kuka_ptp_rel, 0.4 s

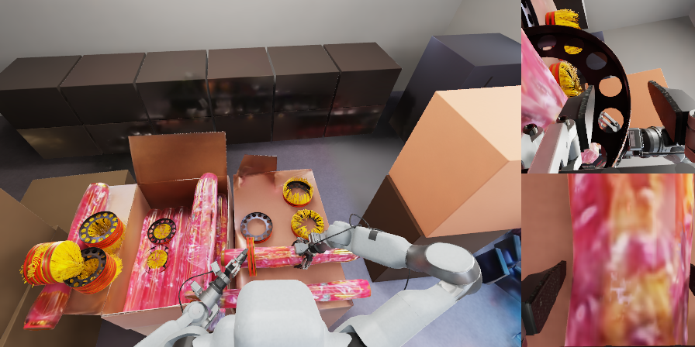R joints -110 -38 56 114 57 -8 -34, 390 -127 791, 8 48 -88, 99 8 14, 93. L joints 96 -29 -13 -133 -120 -11 20, 367 82 898, 77 -64 6, -10 -3 99, 43. Camera -52 35 1901, 65 -1 -76, -1 -100 1

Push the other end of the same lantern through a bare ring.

R: PTP_REL {A1 2.30, A2 1.15, A3 -0.58, A4 0.31, A5 -0.18, A6 -0.29, A7 -1.93}
R: GRIP(92.6)
L: PTP_REL {A1 7.55, A2 6.00, A3 -7.31, A4 0.67, A5 -4.77, A6 0.32, A7 5.90}
L: GRIP(43.9)
